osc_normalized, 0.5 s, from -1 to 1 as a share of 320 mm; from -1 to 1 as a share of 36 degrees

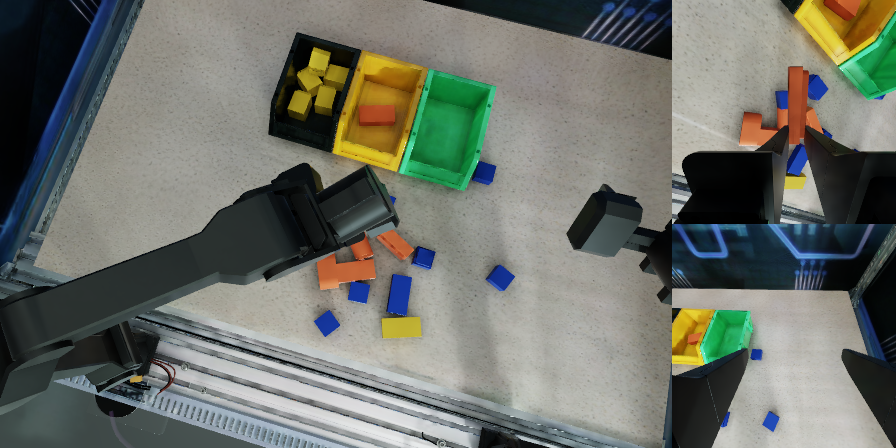R 352 -302 289, 75 3 -66, 2 -100 -2, 86. L 263 27 145, 29 -19 -94, 54 -78 32, 11. Camera 150 0 750, 19 5 -98, 26 -97 0

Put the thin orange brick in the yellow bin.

[0.000, 0.000, 0.000, 0.000, 0.000, 0.000, -1.00, 0.416, -0.094, -0.112, -0.184, -0.170, 0.108, 1.00]
